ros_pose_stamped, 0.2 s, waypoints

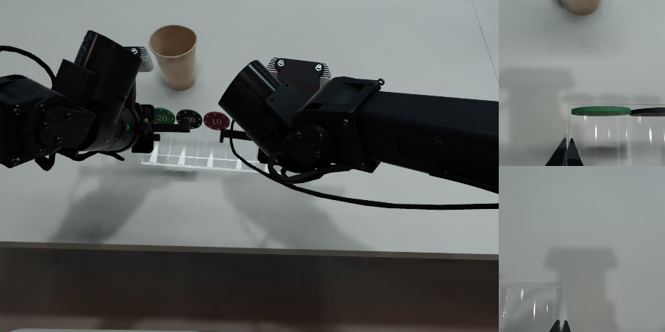R 307 -43 86, 57 1 -82, -9 -99 -7, 3. L 323 158 87, 55 -11 -83, -7 -99 9, 2. Camera -38 2 608, 50 1 -86, 2 -100 0
right_pose: {position: {x: 0.3069, y: -0.0431, z: 0.0864}, orientation: {x: -0.953, y: 0.054, z: -0.296, w: 0.021}}
right_gripper: {position: 0.0029}
left_pose: {position: {x: 0.3229, y: 0.1581, z: 0.0871}, orientation: {x: 0.956, y: -0.020, z: 0.287, w: 0.052}}
left_gripper: {position: 0.0022}

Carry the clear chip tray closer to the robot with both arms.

right_pose: {position: {x: 0.2999, y: -0.0468, z: 0.0867}, orientation: {x: -0.953, y: 0.050, z: -0.299, w: 0.022}}
right_gripper: {position: 0.0000}
left_pose: {position: {x: 0.3140, y: 0.1536, z: 0.0879}, orientation: {x: 0.955, y: -0.016, z: 0.290, w: 0.056}}
left_gripper: {position: 0.0000}
